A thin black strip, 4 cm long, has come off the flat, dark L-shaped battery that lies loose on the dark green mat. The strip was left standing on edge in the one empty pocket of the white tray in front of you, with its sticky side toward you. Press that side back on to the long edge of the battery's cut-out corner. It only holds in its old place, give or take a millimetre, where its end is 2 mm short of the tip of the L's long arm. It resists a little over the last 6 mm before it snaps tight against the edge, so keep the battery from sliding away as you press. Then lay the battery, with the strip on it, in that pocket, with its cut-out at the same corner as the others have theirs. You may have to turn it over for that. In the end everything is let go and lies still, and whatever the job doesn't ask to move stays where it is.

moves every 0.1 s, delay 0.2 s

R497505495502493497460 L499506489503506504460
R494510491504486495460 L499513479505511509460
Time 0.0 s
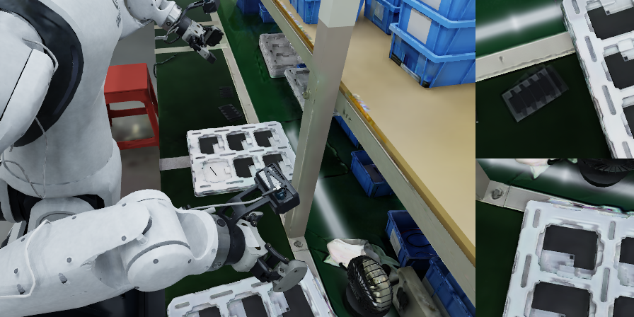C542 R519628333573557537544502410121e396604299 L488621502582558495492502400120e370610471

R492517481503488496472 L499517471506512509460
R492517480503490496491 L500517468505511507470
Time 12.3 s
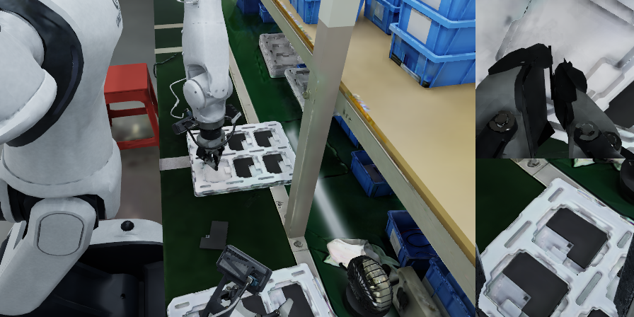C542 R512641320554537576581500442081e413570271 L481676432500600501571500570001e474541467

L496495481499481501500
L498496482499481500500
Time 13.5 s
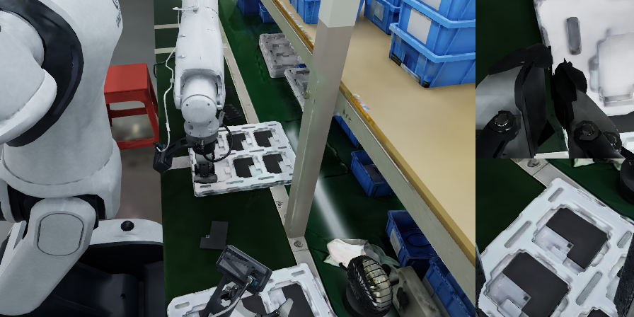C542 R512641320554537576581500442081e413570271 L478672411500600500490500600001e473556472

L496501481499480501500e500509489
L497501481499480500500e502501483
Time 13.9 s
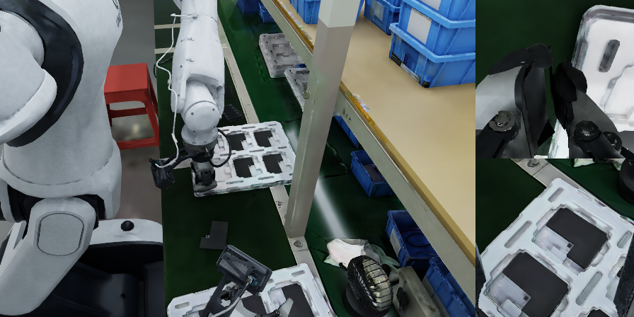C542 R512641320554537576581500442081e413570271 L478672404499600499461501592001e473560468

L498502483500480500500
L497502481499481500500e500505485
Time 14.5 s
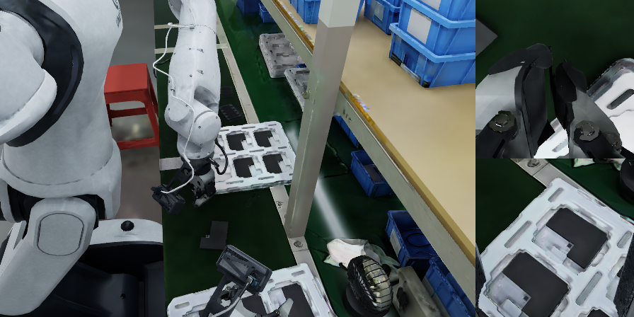C542 R512641320554537576581500442081e413570271 L478673395501600500426501568001e473564460

L497505483499481501500
L497505485500483500500e492522495
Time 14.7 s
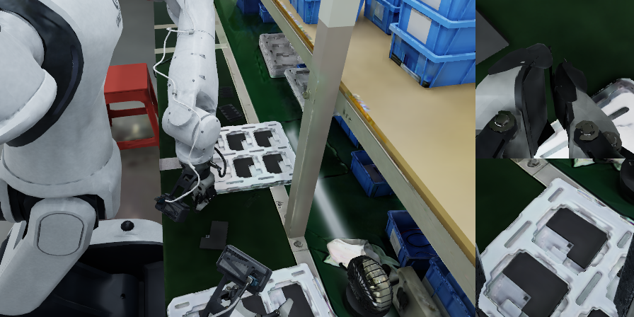C542 R512641320554537576581500442081e413570271 L477674391501600500417501556001e472567458

L497504489500488500500e493520498
L495505491499490501500
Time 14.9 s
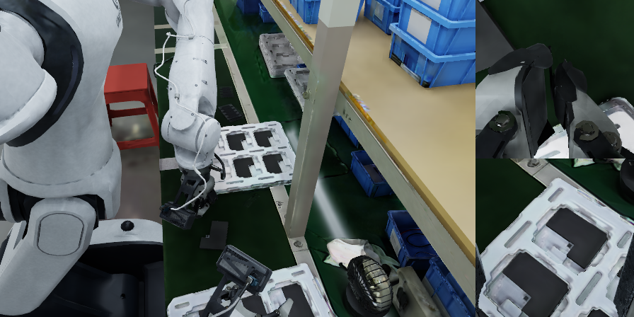C542 R512641320554537576581500442081e413570271 L478674389501600500410501544001e471570457

L498505494500490501500
L498505494500490501500
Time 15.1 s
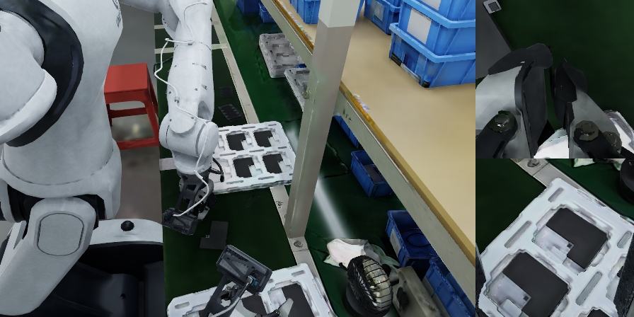C542 R512641320554537576581500442081e413570271 L477675387501600500407501537001e470574456

L499505495500491500500
L498503497500494500500e495512501
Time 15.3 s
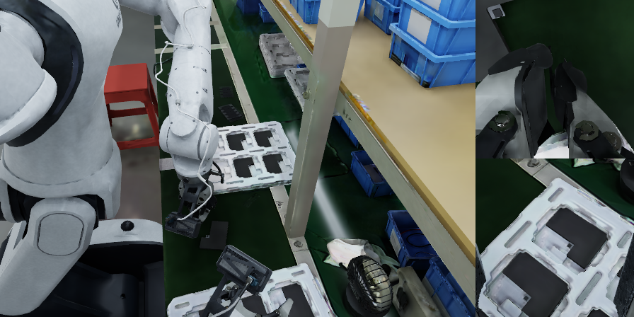C542 R512641320554537576581500442081e413570271 L477676386501600500405501530001e469575455

L498504497499491501500e494514503
L498506497499485501500
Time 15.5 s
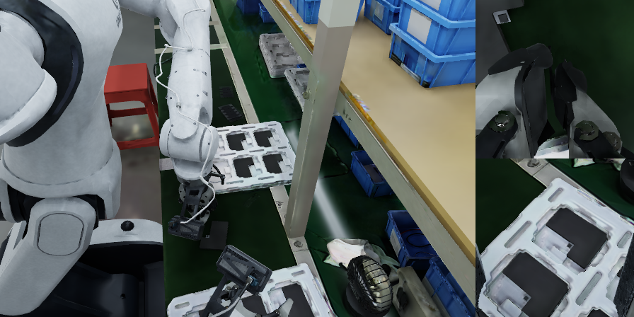C542 R512641320554537576581500442081e413570271 L477677385502600500403501525001e468577455

L499505500500487501500
L498502500500494501500
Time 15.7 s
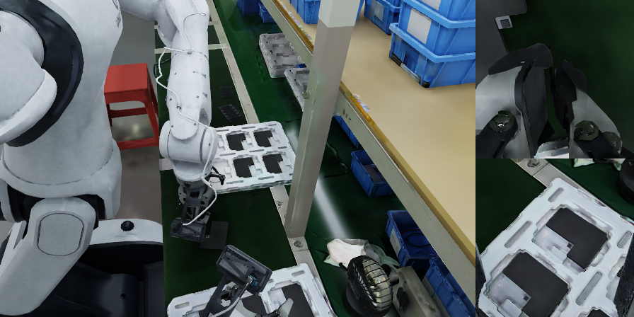C542 R512641320554537576581500442081e413570271 L477678384501600500401501517001e467579455

hold
hold
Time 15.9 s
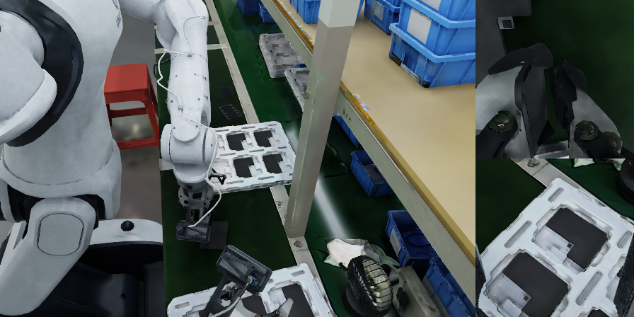C542 R512641320554537576581500442081e413570271 L477679384501600500400501510001e466581455

hold
L502502501
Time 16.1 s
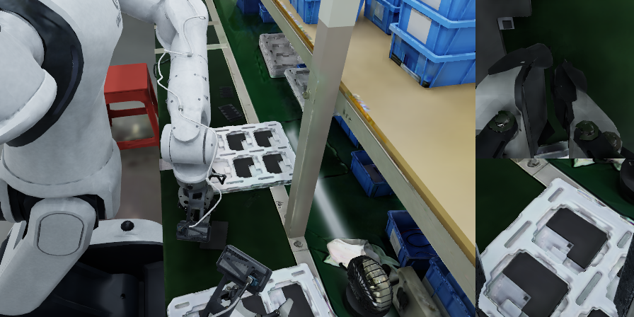C542 R512641320554537576581500442081e413570271 L477679384501600500400501509001e466581455

L505504500
L505505499
L504506499
